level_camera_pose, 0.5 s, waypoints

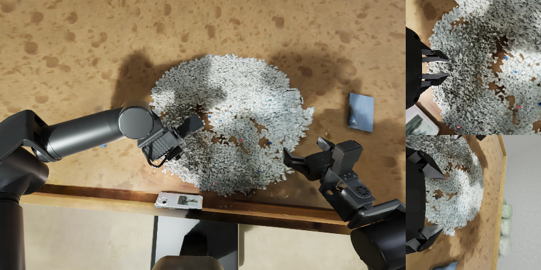R 298 598 95, -23 60 77, 96 2 27, 107. L -97 722 88, 6 100 4, 60 0 -80, 29. Camera 762, 1 98 19, 100 -1 0
R575649274477560577596502527107 L476680272506600504560500420029

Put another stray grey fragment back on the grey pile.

L457683254500600500566500425030
